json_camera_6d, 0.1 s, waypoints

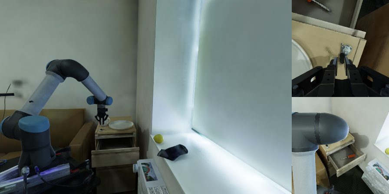R -431 256 1400, -1 99 14, -89 5 -44, 15. Camera 713, 1 -99 -13
{"arm": {"position": [-0.431, 0.256, 1.400], "rotation": [0.447, 0.132, -0.885, -0.894, 0.053, -0.444], "gripper": 0.015}}

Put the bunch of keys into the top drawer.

{"arm": {"position": [-0.434, 0.273, 1.399], "rotation": [0.455, 0.122, -0.882, -0.890, 0.050, -0.452], "gripper": 0.022}}
